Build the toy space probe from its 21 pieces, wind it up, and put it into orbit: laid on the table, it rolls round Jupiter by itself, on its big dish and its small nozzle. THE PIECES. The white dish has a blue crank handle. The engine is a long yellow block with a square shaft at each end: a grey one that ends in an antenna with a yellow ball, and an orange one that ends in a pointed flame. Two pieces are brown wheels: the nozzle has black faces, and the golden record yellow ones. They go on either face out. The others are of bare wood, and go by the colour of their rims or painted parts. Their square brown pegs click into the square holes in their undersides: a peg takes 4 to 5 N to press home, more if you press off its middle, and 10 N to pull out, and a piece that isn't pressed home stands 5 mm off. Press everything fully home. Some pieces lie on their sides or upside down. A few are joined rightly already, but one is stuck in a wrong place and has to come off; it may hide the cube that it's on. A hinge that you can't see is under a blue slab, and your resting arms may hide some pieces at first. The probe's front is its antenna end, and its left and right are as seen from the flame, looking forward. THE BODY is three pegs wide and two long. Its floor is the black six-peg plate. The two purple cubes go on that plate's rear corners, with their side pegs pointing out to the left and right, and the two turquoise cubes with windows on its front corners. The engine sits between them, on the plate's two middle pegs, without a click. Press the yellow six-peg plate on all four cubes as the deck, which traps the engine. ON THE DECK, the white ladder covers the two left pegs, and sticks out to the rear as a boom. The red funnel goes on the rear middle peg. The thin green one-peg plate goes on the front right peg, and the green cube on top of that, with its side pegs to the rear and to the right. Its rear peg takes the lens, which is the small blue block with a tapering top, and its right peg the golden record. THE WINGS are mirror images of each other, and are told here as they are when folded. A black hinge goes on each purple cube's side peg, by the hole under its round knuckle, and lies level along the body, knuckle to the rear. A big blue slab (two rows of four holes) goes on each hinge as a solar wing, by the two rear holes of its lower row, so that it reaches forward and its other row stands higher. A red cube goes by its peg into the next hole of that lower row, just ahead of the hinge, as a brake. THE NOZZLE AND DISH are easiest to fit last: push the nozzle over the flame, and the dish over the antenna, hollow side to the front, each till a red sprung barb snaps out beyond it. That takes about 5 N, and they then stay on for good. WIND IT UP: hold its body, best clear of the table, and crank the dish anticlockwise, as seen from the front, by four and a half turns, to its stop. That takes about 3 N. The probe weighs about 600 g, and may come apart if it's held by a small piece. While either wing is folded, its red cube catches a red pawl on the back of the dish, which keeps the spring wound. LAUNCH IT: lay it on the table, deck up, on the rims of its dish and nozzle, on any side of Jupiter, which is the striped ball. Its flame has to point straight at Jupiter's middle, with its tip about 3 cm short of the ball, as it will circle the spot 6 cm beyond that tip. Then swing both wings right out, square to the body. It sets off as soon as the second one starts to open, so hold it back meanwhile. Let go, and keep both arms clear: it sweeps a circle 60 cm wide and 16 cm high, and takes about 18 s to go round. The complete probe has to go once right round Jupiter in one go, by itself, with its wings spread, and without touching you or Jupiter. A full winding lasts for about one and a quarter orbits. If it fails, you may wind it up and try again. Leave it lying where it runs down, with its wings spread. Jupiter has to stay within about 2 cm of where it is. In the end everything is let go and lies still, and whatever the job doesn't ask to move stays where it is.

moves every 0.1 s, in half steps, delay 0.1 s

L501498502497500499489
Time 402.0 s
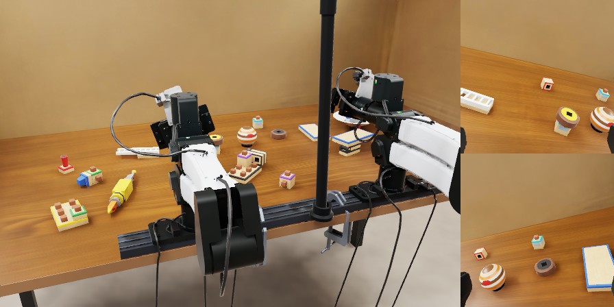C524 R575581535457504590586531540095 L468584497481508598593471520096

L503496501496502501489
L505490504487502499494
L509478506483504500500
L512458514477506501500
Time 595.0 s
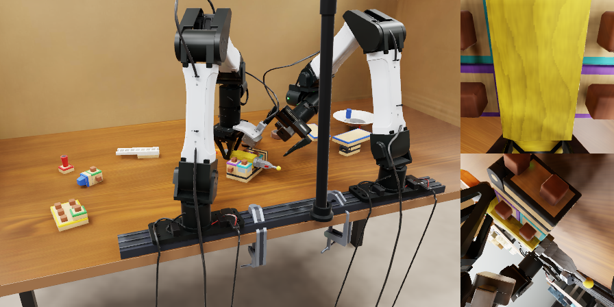C524 R530609518431554451571565471095 L500618516499600503448502415030

L499522484493500497490
L499522484493500497490
L497522485493500497490
L497522485493500497490
L497522485493500497490
L497520485493500497490
L499520484493500497490
L499520484493500497490
L499520484493500497490
L499520484493500497490
L499520484493500497490
L499520484493500497490
L499520484493500497490
L500520483493502497490
L500518486493500497490
L501518487492500498490
L502516489493500500490
L502514492493500500490
L501514494491500501490
L502512496491500501490
L502510496493500500490
L501506497
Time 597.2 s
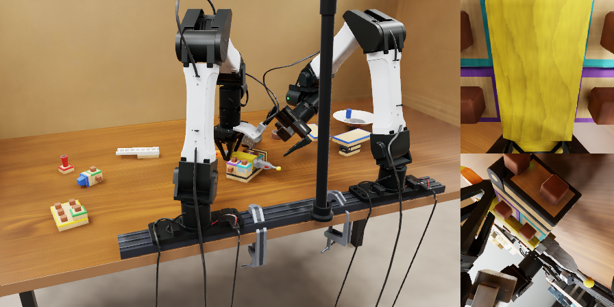C524 R530609518431554451571565471095 L500619516499600502448501415030

L502506499
L501506497
L501506497
L502506496
L502506496
L502506496
L502506496
L501506497
L502506499
L502506499
L501506497
L502506496
L501508494494500502490
L503510493495500503490
L504510495495500503490
L503510493495500503490
L503510493
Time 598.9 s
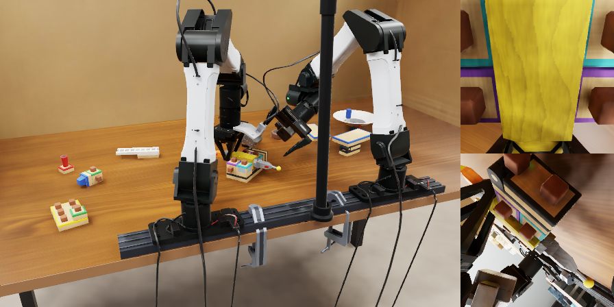C524 R530609518431554451571565471095 L500619516499600500448500415030

L503510493
L503510493
L503510493
L503510493
L503510493
L503508493
L503510493
L503510493
L503508493
L503508493
L503508493
L504508478489502502490
L505508461482504502490
L514506464483504497490
L524506471487504492490
L513506477488504496490
L505508472487504499490
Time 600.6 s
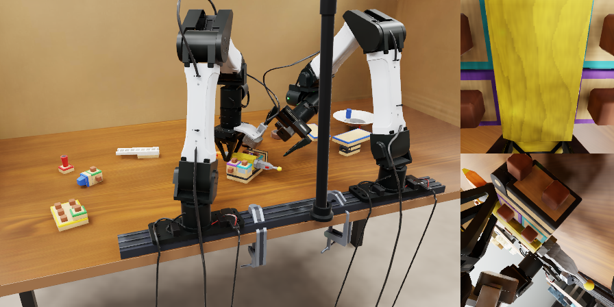C524 R530609518431554451571565471095 L500619515498600498448497415030

L512510475489504498490
L518510476489504495490
L513512472488504496490
L507514471487504499490
L504514478490504500490
L504512485493502500490
L503512491496502501490
L501512494498502501490
L500510500499500503490
L498510501
L498510501
L498510501
L498510501
L498510501
L498510501
L498510501
L498510501
L498510501
L498510501
L498510501
L498510501
L498510501
L498510501
L501508502501502502490
L501504502
L504500499502502499490
L507496500
L507492500
L506488498
L504488499503500501490
L504486499
L503486501
L503486501
L503486501
L503486501
L504486502
L503488501
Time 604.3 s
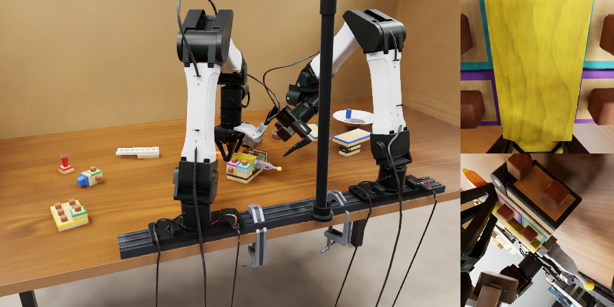C524 R530609518431554451571565471095 L500619515498600498448497415030

L504488502
L503488501
L503488501
L503488501
L503488501
L503488501
L503488501
L501490502
